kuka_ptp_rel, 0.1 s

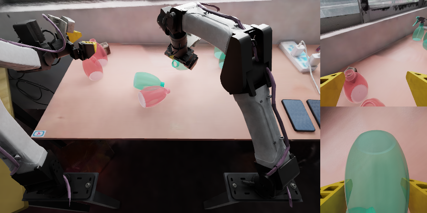R joints 31 139 133 -71 20 68, 477 -91 100, 36 -18 -92, -62 -78 -9, 74. L joints 13 106 62 30 51 16, 500 298 194, 78 -61 -17, -62 -78 -7, 93. Camera -87 -6 545, 59 1 -81, 0 -100 -1

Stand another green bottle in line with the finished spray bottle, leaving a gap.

R: PTP_REL {A1 -1.86, A2 -0.71, A3 0.04, A4 -1.63, A5 -2.79, A6 0.70}
R: GRIP(69.2)
L: PTP_REL {A1 -2.43, A2 -1.23, A3 2.45, A4 -6.71, A5 -3.87, A6 2.03}
L: GRIP(93.8)
